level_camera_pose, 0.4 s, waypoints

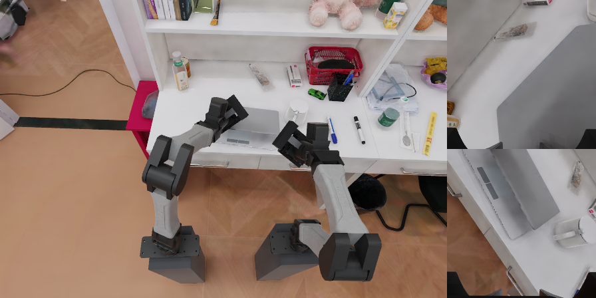R 266 803 466, -21 73 65, 59 -43 68, 46. L -10 849 651, 32 54 78, 60 52 -61, 46. Camera 959, 0 86 51, 100 0 0
R566701366479573565559457568046 L497712413532554578560552439046

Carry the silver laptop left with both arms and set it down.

R567708363475576560544453577046 L498728409538557573537563431046
